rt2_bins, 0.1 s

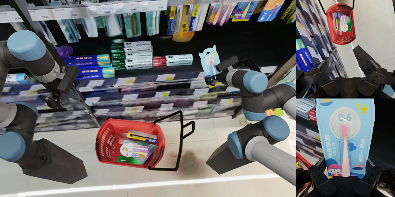R 276 -353 160, 62 19 -76, 42 -90 12, 81. L 124 280 324, 0 -1 -100, -94 34 0, 85. Camera -253 -8 1024, 44 -2 -90, -7 -100 -1

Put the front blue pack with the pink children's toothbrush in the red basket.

0 120 146 117 122 136 138 131 128 128 128 128 128 128 0
